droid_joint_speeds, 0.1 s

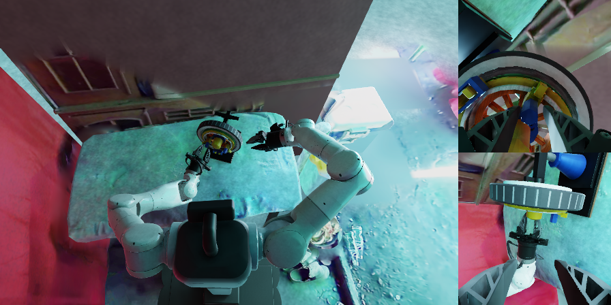R joints 39 -41 -71 -87 158 46 27, 463 -168 279, 19 81 -56, -9 -55 -83, 45. L joints 42 -55 7 -80 157 7 -49, 552 40 141, 93 -36 3, 26 72 64, 27. Camera -169 -33 1320, 50 -3 -86, -5 -100 0

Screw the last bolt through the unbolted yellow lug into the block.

[0.00, 0.00, 0.00, 0.00, 0.00, 0.00, 0.00, 0.45, 0.05, 0.14, 0.02, -0.21, 0.05, -0.04, -0.08, 0.66]
